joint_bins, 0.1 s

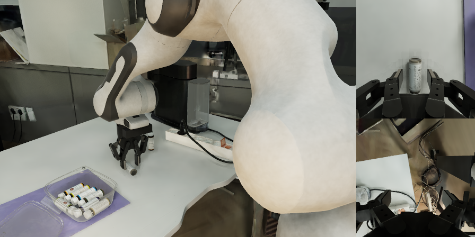R joints 1 -41 -1 -153 -1 113 46, 330 -424 395, 2 -1 -100, -99 13 -2, 85. L joints -20 54 8 -88 -9 140 134, 648 145 40, -1 2 -100, 24 97 2, 41. Camera -40 698 555, 60 -70 -38, -76 -65 0

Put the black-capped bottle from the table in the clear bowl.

128 128 128 128 128 128 128 255 128 129 128 129 128 128 128 123
